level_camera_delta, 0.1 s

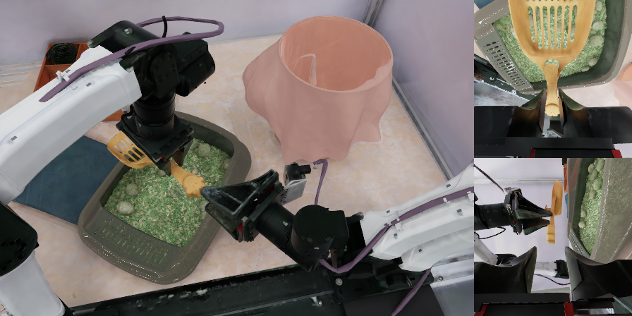R -42 532 253, -74 6 67, 5 100 -4, 54. L -122 527 321, -18 97 14, 68 2 74, 20. Camera 716, 0 85 53, 100 0 0

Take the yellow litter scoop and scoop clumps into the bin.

R490499503499498500501 L500500500500500500480
